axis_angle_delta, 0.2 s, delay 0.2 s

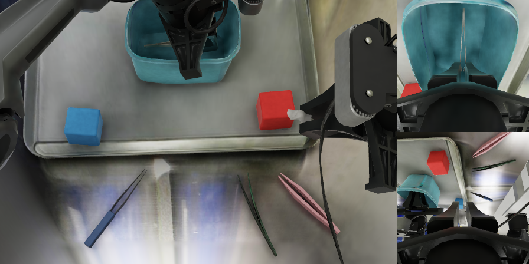R 251 -138 142, 12 64 -76, -99 9 -8, 11. L 411 -35 40, 5 -31 -95, 100 1 5, 6. Camera -4 2 713, 39 -3 -92, -3 -100 3

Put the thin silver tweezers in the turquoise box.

right position: 0.0 0.0 0.0; rotation: -0.19 -0.98 -0.05 0.1; gripper: 0.4
left position: -0.4 -0.3 -1.0; rotation: 0.70 0.72 -0.04 1.5; gripper: 1.6
